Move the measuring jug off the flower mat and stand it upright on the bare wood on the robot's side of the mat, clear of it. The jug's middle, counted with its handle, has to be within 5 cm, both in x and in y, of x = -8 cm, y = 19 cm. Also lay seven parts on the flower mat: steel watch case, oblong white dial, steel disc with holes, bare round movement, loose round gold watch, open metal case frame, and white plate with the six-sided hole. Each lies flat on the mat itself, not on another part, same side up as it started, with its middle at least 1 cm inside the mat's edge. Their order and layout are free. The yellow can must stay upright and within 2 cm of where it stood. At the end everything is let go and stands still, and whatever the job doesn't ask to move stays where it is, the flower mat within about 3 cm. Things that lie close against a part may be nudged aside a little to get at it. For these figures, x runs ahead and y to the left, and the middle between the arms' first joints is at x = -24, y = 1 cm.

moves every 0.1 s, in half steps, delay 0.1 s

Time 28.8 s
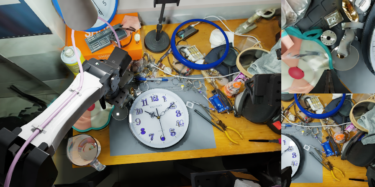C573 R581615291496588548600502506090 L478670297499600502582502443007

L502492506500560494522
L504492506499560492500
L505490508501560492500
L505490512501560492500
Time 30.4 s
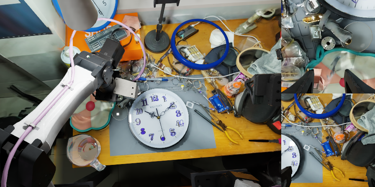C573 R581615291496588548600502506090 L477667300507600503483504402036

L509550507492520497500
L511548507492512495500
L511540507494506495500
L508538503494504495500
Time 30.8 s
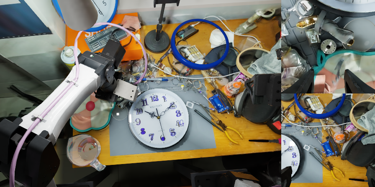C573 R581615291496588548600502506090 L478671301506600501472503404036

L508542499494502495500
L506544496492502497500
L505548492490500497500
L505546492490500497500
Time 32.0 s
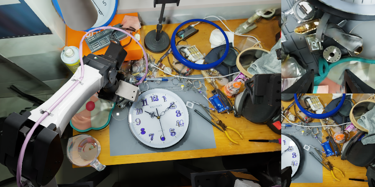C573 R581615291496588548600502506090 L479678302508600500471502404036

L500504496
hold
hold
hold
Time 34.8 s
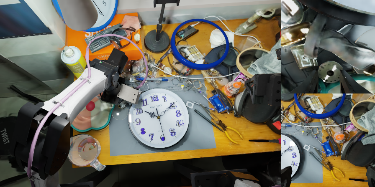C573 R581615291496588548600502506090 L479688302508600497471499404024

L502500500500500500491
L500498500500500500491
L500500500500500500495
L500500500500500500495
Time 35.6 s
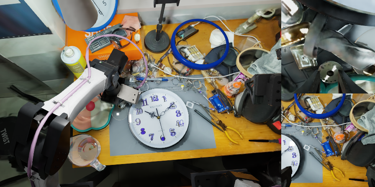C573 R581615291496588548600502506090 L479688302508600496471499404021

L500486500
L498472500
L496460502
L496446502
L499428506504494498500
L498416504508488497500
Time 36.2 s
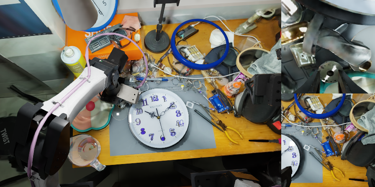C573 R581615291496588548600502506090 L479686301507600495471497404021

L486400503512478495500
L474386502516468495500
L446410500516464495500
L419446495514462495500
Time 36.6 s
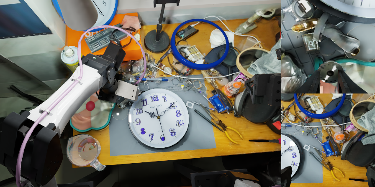C573 R581615291496588548600502506090 L478675301510600500480502402021

L403480488510462497500
L405492496512464497500
L414488505518468497500
L417482511522470496500
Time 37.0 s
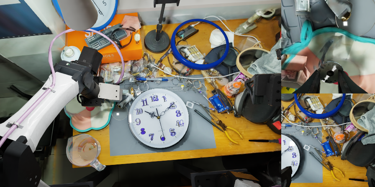C573 R581615291496588548600502506090 L463674297510600501499501400021

L439478515522478496500
L439486515522476496500
L441494515520478496500
L437498511520476496500
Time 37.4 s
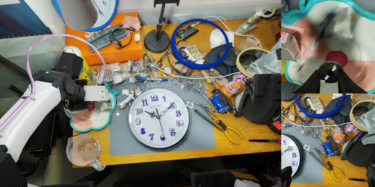C573 R581615291496588548600502506090 L452676296510599507512506401021

L447492516518480497500
L465494517518488499500
L478496520516494499500
L481498516514496499500
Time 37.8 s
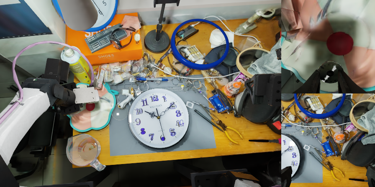C573 R581615291496588548600502506090 L443679295510599510522508403021

L481498516514498499500
L483496517512500499500
L489496515512500499500
L493498517510502499500
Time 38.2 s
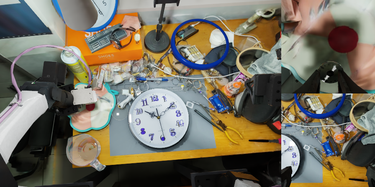C573 R581615291496588548600502506090 L441681295510599512524509403021

L495504512508502499500
L495506512508502499500
L495504510506500500500
L495504508
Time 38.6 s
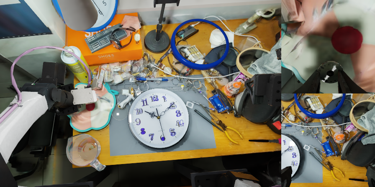C573 R581615291496588548600502506090 L441682296511598514523511403021

L495500508
L497498508
L497498506
L495498506
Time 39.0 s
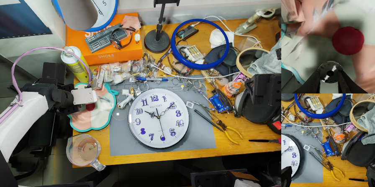C573 R581615291496588548600502506090 L441682296511598515523512403021

L496498504
L496498502
hold
L500502502
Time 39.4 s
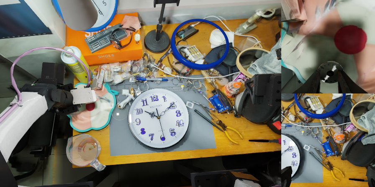C573 R581615291496588548600502506090 L440683296511598516523513404021

L500506502
L500512502
L500516500
L500514500
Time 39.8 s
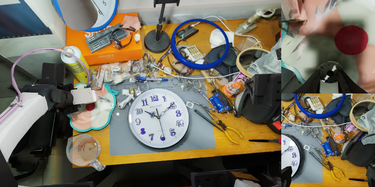C573 R581615291496588548600502506090 L440683297511598516523513404021

L500508500
L500504502500500500514
L500502502500500500509
L500502500500500500505
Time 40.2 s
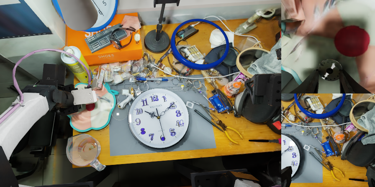C573 R581615291496588548600502506090 L440684297511598516523514404028

hold
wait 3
L500486496
L498470496
L496446494498502502500
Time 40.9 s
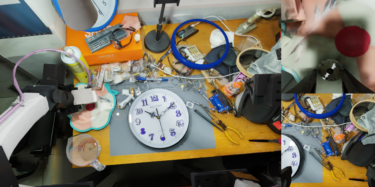C573 R581615291496588548600502506090 L440685297511598516523513404030

L496422496500504502500
L510402503500510506500
L524396502497516508500
L552424496493518511500
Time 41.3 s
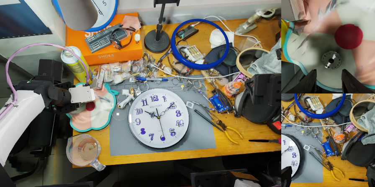C573 R581615291496588548600502506090 L441677297511598515521512403030

L575454488489518511500
L585478483487514513500
L559490487489506511500
L556492499491502513500
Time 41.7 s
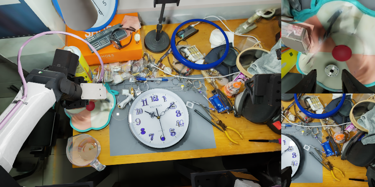C573 R581615291496588548600502506090 L453670297509599511509510401030

L561490509493504513500
L574486520493506513500
L561488513495506510500
L557490513493504511500
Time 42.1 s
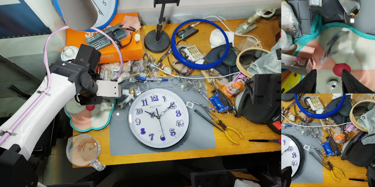C573 R581615291496588548600502506090 L465670300507600507503507400030

L556492517493504513500
L567492529493506513500
L556492517495506512500
L545502508493504513500
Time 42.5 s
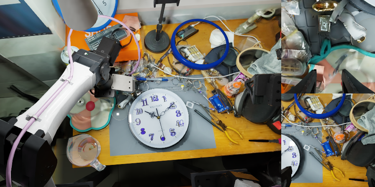C573 R581615291496588548600502506090 L476670305504600504498504400030

L530512503493502513500
L527518510493502511500
L525518506495504510500
L514506503497502508500
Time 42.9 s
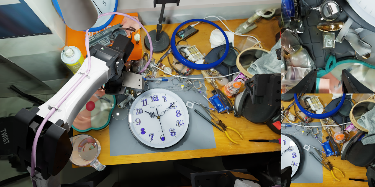C573 R581615291496588548600502506090 L482674307502600501495501400030

L508502499499500508500
L504504498500500506500
L502508498500500506500
L504514498500500506500
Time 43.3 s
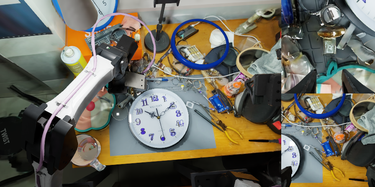C573 R581615291496588548600502506090 L483676308501600499494499400030

L504518500500500506500
L504522498500500506500
L504522498500500506500
L504514496502500506500
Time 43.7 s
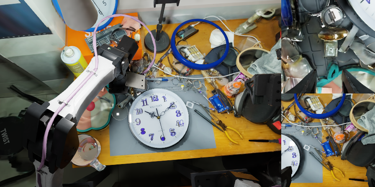C573 R581615291496588548600502506090 L484678308501600499494499400030

L504508498
L502504498
hold
hold
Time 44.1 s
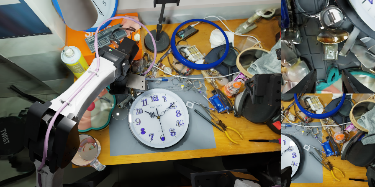C573 R581615291496588548600502506090 L484679308501600499494499400030

hold
hold
hold
hold
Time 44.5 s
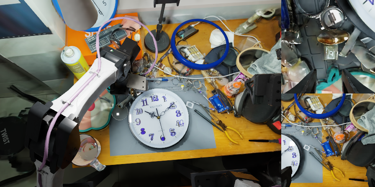C573 R581615291496588548600502506090 L484679308499600500494500400030

hold
hold
L504512498
L506524498
L506532498498498500500
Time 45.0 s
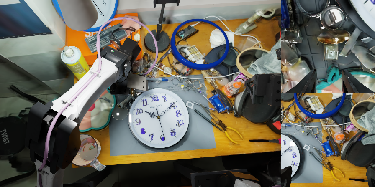C573 R581615291496588548600502506090 L484680308498600501494501400030

L506538498498496502500
L504534502
L504528504502494500500
L504522506
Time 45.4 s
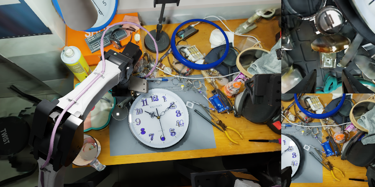C573 R581615291496588548600502506090 L484685307497600499496499400030

L504520506
L504520506
L504520504
L504520504
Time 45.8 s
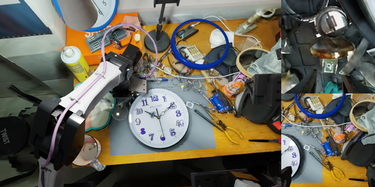C573 R581615291496588548600502506090 L485687307497600499498499400030

L502520504
L502516504
L502512504
L504508504
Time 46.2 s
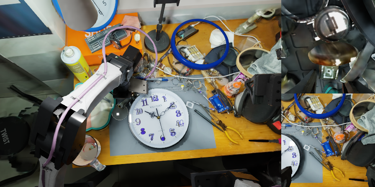C573 R581615291496588548600502506090 L485689307497600499498499400030

L502506504
L502506502
L502506502
L502504502
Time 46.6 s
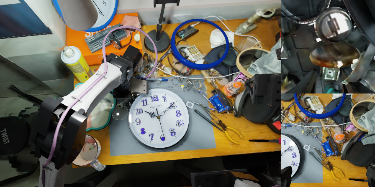C573 R581615291496588548600502506090 L485689307497600500498500400030

L502504500
L502504502
L502504500
L502504500
L502504500
L500504500
L500504498
L500504498
L500504498
L500504498498502500495
L500504498498502500495
L500504498498502500491
L500504498500500500491
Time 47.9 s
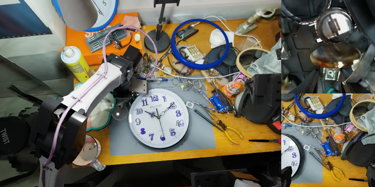C573 R581615291496588548600502506090 L485689308497600500498500400025

L500504498500500500491
L500504498498500500491
L498504498498500500495
L498504498498502500495
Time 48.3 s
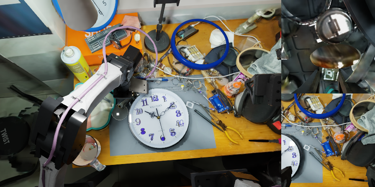C573 R581615291496588548600502506090 L485689308497600500498500400022

L500504498498502500495
L500504498498500500506
hold
hold
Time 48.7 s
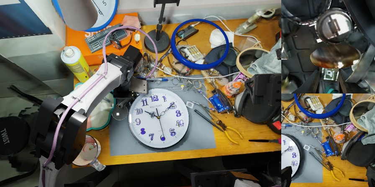C573 R581615291496588548600502506090 L485689308497600500498500400022

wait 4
L500490500
L500476500
L500464500
L500450500
L500434500500490498500
L502422500502480498500
L500412500502464498500
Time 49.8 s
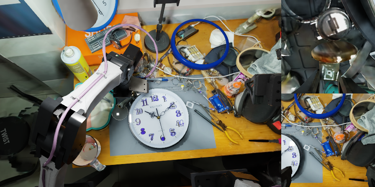C573 R581615291496588548600502506090 L485687307496600499499499400022

L500402498504454498500
L496400496506446498500
L489402489506442498500
L481408484506440498500
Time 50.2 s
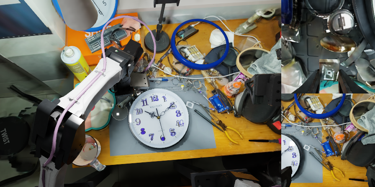C573 R581615291496588548600502506090 L485682307495600497519498402022

L472412482508438495500
L460426475510438495500
L451442466508438497500
L448450472510436495500
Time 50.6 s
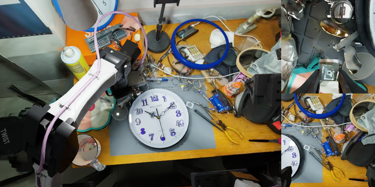C573 R581615291496588548600502506090 L482677302495600495544498410022

L450454482512436495500
L451456486514436495500
L453456486516438495500
L453458486516438495500
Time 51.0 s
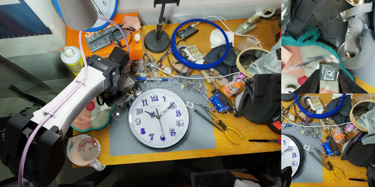C573 R581615291496588548600502506090 L473677296494600493568499427022

L453458486516438495500
L453460486516436495500
L453462486516436495500
L452462484516436495500
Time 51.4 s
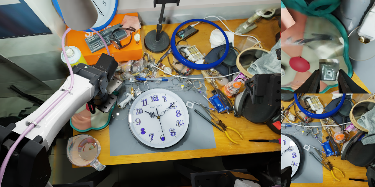C573 R581615291496588548600502506090 L466677291495600493586501449022

L452464484516438495500
L452464484514438495500
L452466484514438497500
L450470482514438497500
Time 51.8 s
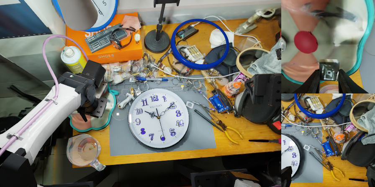C573 R581615291496588548600502506090 L458677286496600494597503475022

L448472478514438497500
L448476478514438497500
L450480482514438497500
L457488488512442499500
